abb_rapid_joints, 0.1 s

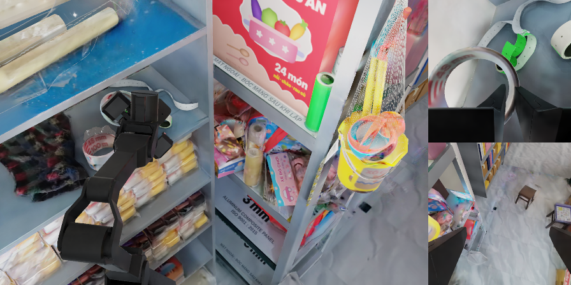R joints -1 82 107 -67 1 1, 357 -315 622, 74 -3 -67, -5 -100 -1, 86. L joints 20 76 45 -4 -22 43, 338 496 417, 59 61 -53, 7 -69 -72, 6. Camera -193 -1 1209, 55 28 -79, 45 -89 0
T_ROB_R: MoveAbsJ [-1.4,81.9,106.6,-67.2,0.7,1.2], vmax, fine, tool0;
T_ROB_R: g_MoveTo 86.0;
T_ROB_L: MoveAbsJ [19.7,75.9,44.9,-3.8,-22.4,43.4], vmax, fine, tool0;
T_ROB_L: g_MoveTo 6.0;

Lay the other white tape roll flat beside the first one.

T_ROB_L: MoveAbsJ [25.1,83.5,52.5,-8.8,-22.1,37.5], vmax, fine, tool0;
T_ROB_L: g_MoveTo 0.0;
